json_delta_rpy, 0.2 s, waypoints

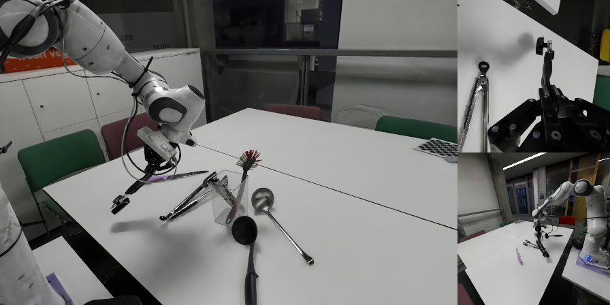R 453 162 177, -37 46 -81, -20 81 55, 10. Camera 28 -656 639, 65 64 -42, 68 -73 -6

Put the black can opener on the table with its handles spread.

{"arm": {"position": {"x": 4.1, "y": 11.2, "z": -31.3}, "rotation": {"roll": 5.4, "pitch": 4.5, "yaw": 1.7}, "grip": 0.00}}
